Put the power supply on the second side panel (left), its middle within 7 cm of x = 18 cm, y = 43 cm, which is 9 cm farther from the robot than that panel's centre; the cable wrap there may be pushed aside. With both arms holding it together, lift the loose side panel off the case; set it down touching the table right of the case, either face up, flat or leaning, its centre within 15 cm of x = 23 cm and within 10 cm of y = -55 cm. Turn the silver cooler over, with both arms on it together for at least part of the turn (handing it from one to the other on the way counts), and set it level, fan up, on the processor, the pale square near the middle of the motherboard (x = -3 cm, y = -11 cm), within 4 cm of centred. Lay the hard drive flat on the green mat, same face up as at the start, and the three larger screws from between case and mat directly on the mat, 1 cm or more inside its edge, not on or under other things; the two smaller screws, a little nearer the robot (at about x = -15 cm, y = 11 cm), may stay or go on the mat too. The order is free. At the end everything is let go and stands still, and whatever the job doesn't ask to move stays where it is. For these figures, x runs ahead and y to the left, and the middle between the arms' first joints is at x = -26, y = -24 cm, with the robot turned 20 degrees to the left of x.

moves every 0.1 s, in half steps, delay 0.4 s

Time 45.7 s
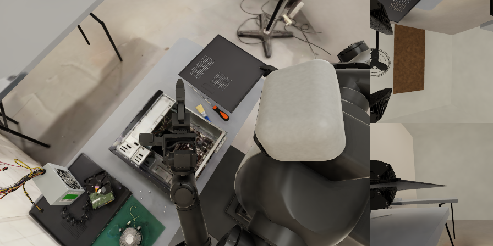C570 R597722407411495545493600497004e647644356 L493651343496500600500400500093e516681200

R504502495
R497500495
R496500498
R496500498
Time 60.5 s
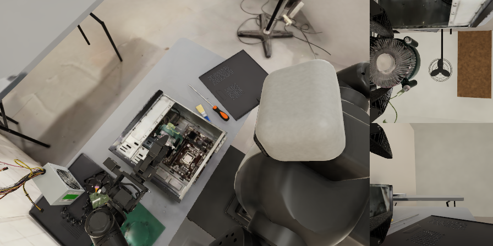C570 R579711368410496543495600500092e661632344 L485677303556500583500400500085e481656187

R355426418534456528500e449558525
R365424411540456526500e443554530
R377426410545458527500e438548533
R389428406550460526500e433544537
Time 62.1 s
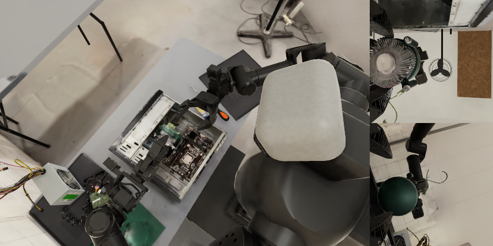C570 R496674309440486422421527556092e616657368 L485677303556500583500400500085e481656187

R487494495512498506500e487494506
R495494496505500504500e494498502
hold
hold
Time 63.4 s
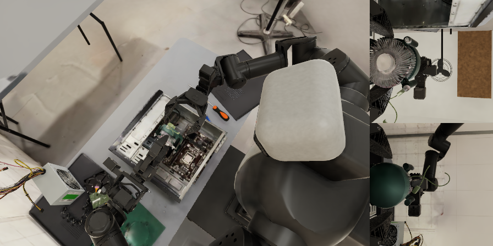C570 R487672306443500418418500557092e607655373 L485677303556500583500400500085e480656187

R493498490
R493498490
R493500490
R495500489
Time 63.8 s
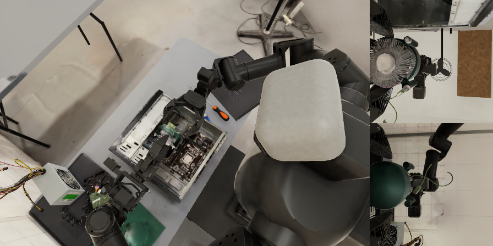C570 R485673304443500418418500557092e605657372 L485677303556500583500400500085e480655187

R494500492
R494498492
R494498492 Le492488498
R496498491 Le492488498
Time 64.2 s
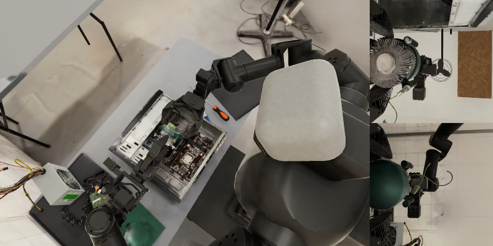C570 R484673302443500418418500557092e604657371 L485677303556500583500400500085e480654187

R497498492
R498498494498498501460
R499498496498498501460
R499500498500500500460
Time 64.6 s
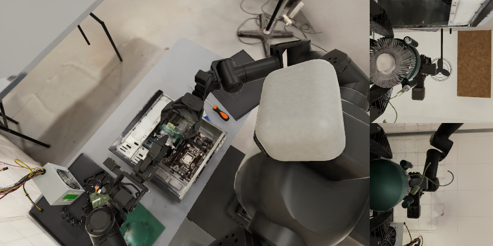C570 R483673301443500418418500557092e603658371 L485677303556500583500400500085e479653186

R499498498500500500460
R499498498500500500460
R498496497513500491490 L500494500515502490490
R497492495526500482490 L500490500528502481490
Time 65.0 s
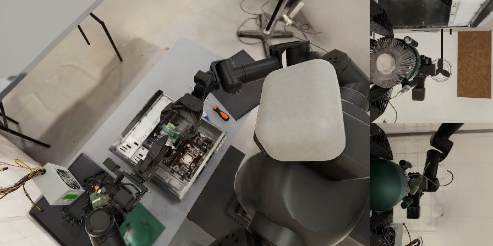C570 R483673301444500417417500556089e603658371 L485677303556501583500400500085e479653186

R499488498519500489490 L501488504520500486490
R500490500506500498490 L501494504507498495490
L500498500
hold
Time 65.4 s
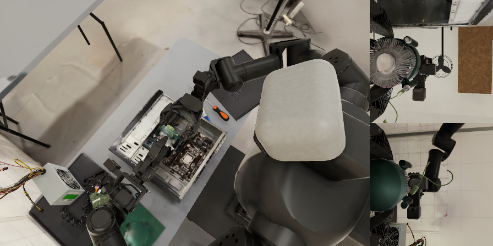C570 R483673300444508418417501556089e603657372 L484677302556493582496400494085e479654187

hold
hold
L501500502500500500514
L500500500500500500509
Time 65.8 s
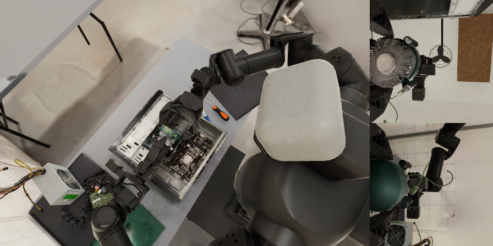C570 R482672300444514418418500557088e602653375 L484676303555486582492401488085e480657189

L502500499500500500508
L500504500498500501505
L497504499
hold
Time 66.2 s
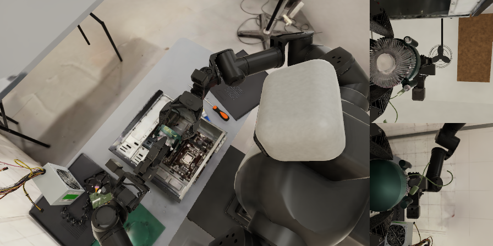C570 R482672300444514418418500557088e602653375 L484675303556486582492401488086e480657189

hold
hold
R503510498501504497490 L495506489
R507522495502508492490 L491508480
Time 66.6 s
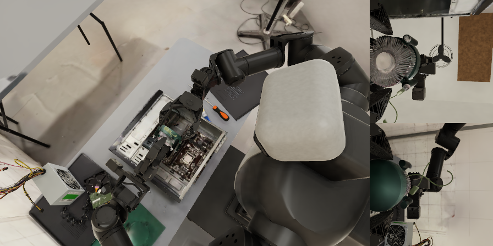C570 R482672300444514418418500557088e602653375 L485675303556486582492401488093e480657189

R511528495502508489490 L487508477
R512528496503510483490 L487506477498504508500
R511532498504514478490 L486508476498508518500
R511522495505514482490 L484502480499508520500e475468495
R510522493505514482490 L485502479499510523500e475464493
R513526494504514481490 L490508475497512524500
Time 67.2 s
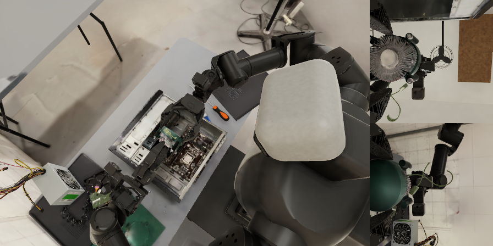C570 R483676300440519422421504561088e604652375 L483677299557487581493401489093e480655188

R511522495503514483490 L491504480498510521500
R509522496505514482490 L491504480498510521500
R511524495504516481490 L489504476499510523500
R508518494503514483490 L488504479498510521500
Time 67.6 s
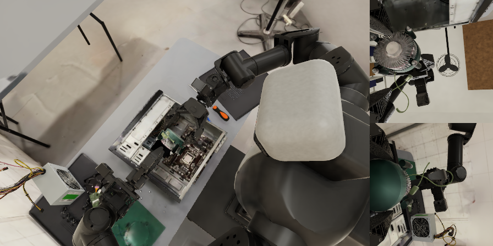C570 R485681299436530430430514570088e606650376 L480679294563497578508401490093e476650187

R507518493503514483490 L490506478498510521500
R507520495505514482490 L491504477499510523500e488466489
R505518494503512483490 L490504478498510521500e489466488
R505518494503514483490 L490508475498510521500
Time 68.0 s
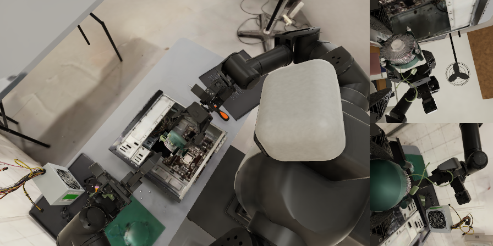C570 R487687299433542438441521578088e606650376 L478681289568509573522403491093e474646186

R507520495505516482490 L490508478498510521500
R505518494503514483490 L490506478498510521500
R504518495503514483490 L491504480498510521500
R507522495504516481490 L491506477499512523500
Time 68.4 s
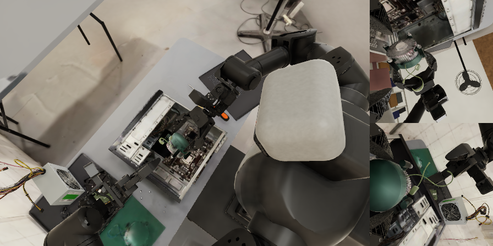C570 R489692298433552447453526584088e603652376 L475683285570521568537407491093e472640184

R507520495505514482490 L490504478498510521500
R502522496503514483490 L490504478498510521460
R501526497504516481490 L489506476499512523460
R503526498504514481490 L492506478499510520460
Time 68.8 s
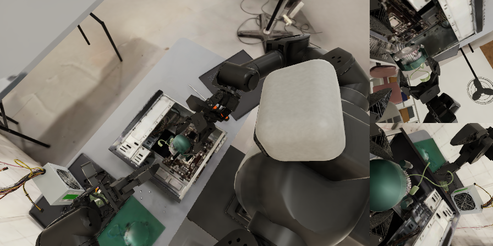C570 R491697297436563456467529590088e599655373 L473685280570534562550414490093e471636182

R502524496503514483490 L492506478498510521460
R502526499505516482490 L489508476496510522466
R502524496504514481490 L490506478498510521476
R502524496504514481490 L491506477498510521487
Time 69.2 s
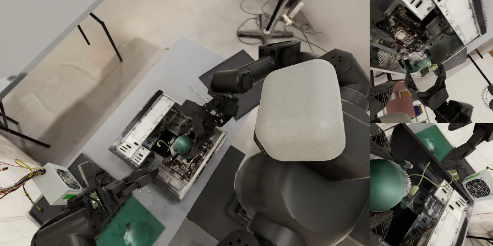C570 R491702297441573465481529594088e593659370 L470686275569545557562423487065e471632180

R502526499504516481490 L490506475498512521500
R503526498502514482490 L490506478499510520500
R503526498502514482490 L492506478498510521500
R502528499504516481490 L490510475496510522500
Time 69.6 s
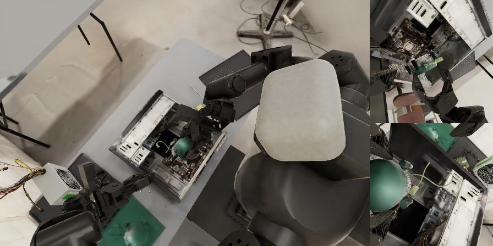C570 R492707297448581474496528596088e587662367 L468688270564557551572433485025e472629177

R502524496505514482490 L492508478498510521500
R503524498505514482490e465496492 L490508478498510521500
R503526498504514481490e463490499 L490508475498512521500
R503526501506512481490 L491508477498510521500
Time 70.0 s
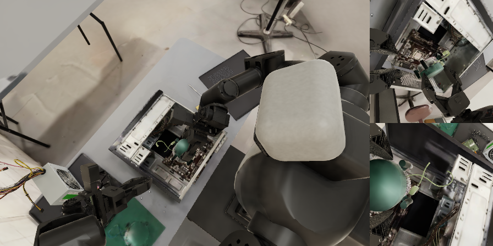C570 R493712298457588482511525596088e582665363 L465690266558568546581444480023e473625174

R502526499505514482490 L490510475498510521500
R503526498504516481490 L490510475496512522500
R504526499504514481490e461480503 L491508477496510519500
R505526497504514481490e455472509 L494508477496510519500
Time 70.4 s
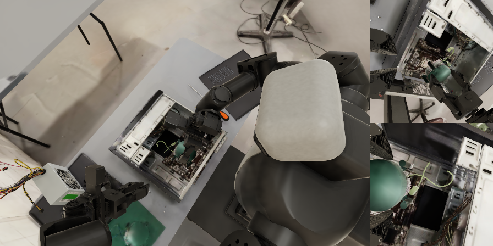C570 R494717298468594489525520595088e575665361 L462691261550577541587457475023e475621170

R502526506508514480490 L489510474496510522500
R504526502506514481490 L493508476498510521500
R502524499503512483490 L494508477498510518500
R502522503504512485490 L494508477497508517500
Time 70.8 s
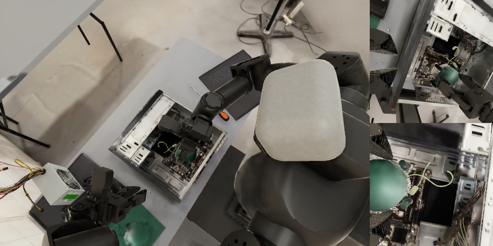C570 R494722297480598493538514592088e569664358 L459693256540585536590470469023e477616167

R502520503504512485490e460472501 L494508480497508517500
R501516502505508487490e464472501 L496506483497508514500
R498516504505504494490 L498506487498506511500
R499516503 L495506486498506511500
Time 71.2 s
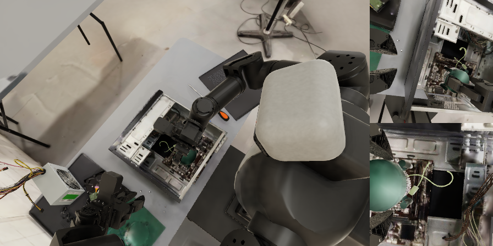C570 R495726298493600498548505587088e562660358 L457695252529590532592484464023e480611164

R503516501e487476514 L498506487498506511500
R503514501e483468517 L498506487500506510500
R501510509 L499504488498504508500
R502510506 L498504489497504507500
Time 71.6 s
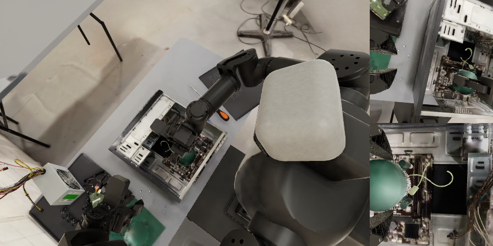C570 R495729298500600500553500585088e556656358 L455696249521593529591492460023e482608162

R502510503e488476511 L501504494499504506500
R501508502e482470513 L503502498
R502506506 L503502498
R504506499 L501500502
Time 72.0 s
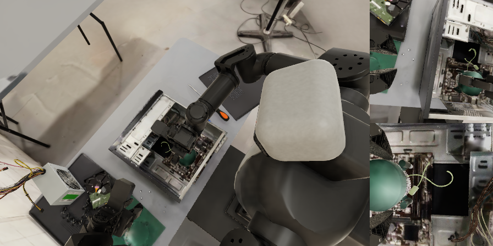C570 R496732297500600500553500585088e554652360 L454696246515595528590499457023e484605160

R507506495 L501500502
R505508497e486476507
R507508495e483470507
R504506502
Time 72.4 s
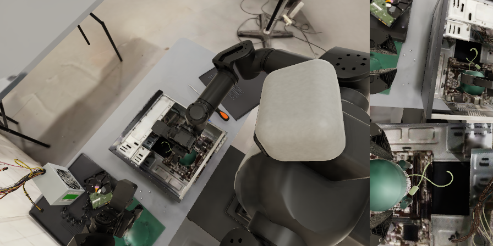C570 R496733298500600500553499585088e552649361 L454697246513595527590500456023e485604160

R503506498
R503506498
R502506496e489484502
R505508497e487480502
